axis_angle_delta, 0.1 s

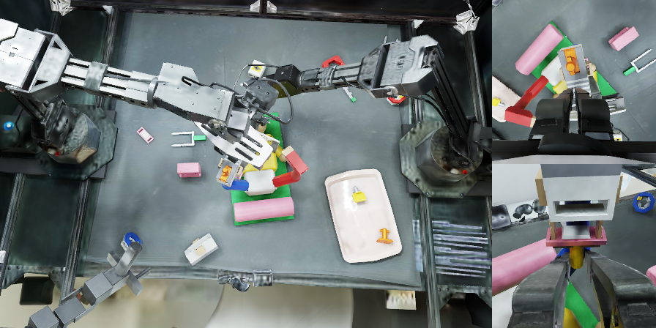R -80 54 93, -92 35 -17, 35 93 0, 11. L -73 49 205, 3 -10 -99, 56 83 -7, 0. Camera -292 25 909, 28 0 -96, 5 -100 1

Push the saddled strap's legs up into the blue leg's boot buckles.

right position: 0.1 0.2 0.1; rotation: 0.36 -0.72 -0.59 0.3; gripper: 0.0
left position: -0.2 0.4 -1.2; rotation: 0.97 -0.18 0.14 0.7
